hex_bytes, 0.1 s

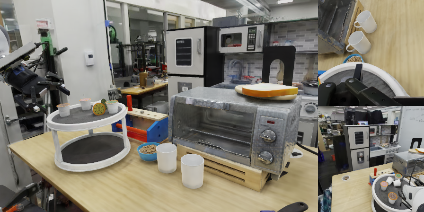R -328 163 655, 81 54 -22, -50 43 -75, 89. Camera 433, -2 28 96, 100 5 0

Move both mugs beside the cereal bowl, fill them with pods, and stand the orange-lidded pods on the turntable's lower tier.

7787AF75C8D984B6EE004
